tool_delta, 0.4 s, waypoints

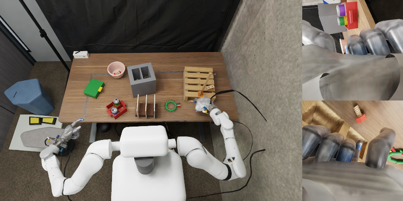R 345 1287 617, -16 98 8, -10 6 -99, 49, tips -52 -140 220, -55 -210 221, -19 -163 137, 2 -167 131, 22 -172 125. L -511 1220 439, 96 -7 27, -17 65 74, 91, tips -54 115 214, -58 225 215, -11 152 136, 10 155 132, 31 158 127. Camera 1350, -1 89 46, 100 1 0

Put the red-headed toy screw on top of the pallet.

R529495507500499508499r500500500 L500500500500500500501t500500500i500499500
